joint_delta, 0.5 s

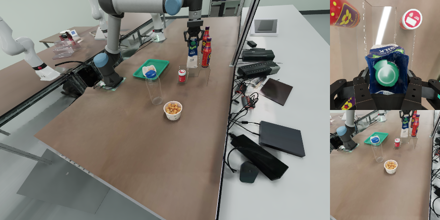R joints -169 -58 64 -96 -90 85, 676 266 263, 0 0 -100, -96 -27 0, 50. Camera 884 -616 622, -34 55 -76, 91 39 -12

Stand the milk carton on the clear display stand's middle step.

R499502504495500501499
